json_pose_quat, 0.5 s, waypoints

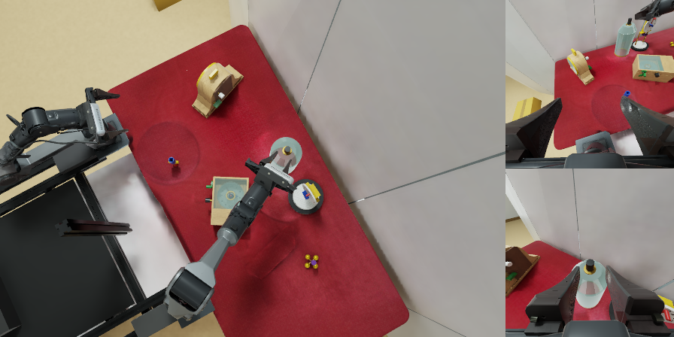R 464 -74 228, 82 43 -37, 48 -87 7, 41. L 100 272 265, 82 -12 -57, -23 -96 -13, 100. Camera 283 -223 1397, 8 14 -99, 88 -48 0
{"right": {"position": [0.464, -0.074, 0.228], "rotation": [0.111, -0.797, -0.228, -0.548], "gripper": 0.041}, "left": {"position": [0.100, 0.272, 0.265], "rotation": [0.004, -0.875, 0.134, -0.465], "gripper": 0.100}}

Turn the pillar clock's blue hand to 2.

{"right": {"position": [0.428, -0.169, 0.172], "rotation": [-0.151, -0.710, -0.354, -0.590], "gripper": 0.034}}
